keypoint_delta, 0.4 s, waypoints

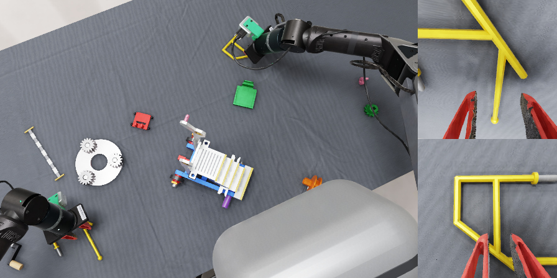R 128 888 502, -38 85 36, 66 -2 75, 20. L -347 883 -44, 14 96 -25, 83 2 55, 35. Camera 923, 0 97 23, 100 0 0

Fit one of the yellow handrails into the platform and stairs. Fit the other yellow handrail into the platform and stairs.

R490521508500500500499500500 L504524493497500498504501503
